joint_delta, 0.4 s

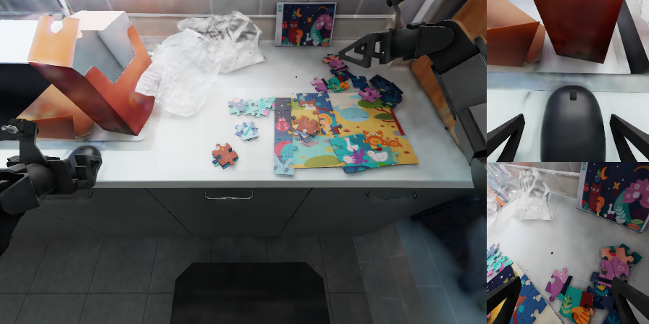R joints -47 30 21 -52 -64 44 55, 728 -251 96, 51 70 -50, 66 -69 -29, 96. L joints -22 -51 1 119 48 22 -38, 455 386 22, 76 0 -65, 1 -100 1, 90. Torso joints 80. Base. Camera 219 25 430, 50 0 -87, -1 -100 0

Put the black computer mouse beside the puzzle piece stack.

R500500500500500500500501 L500503494487498491513486 B500500500
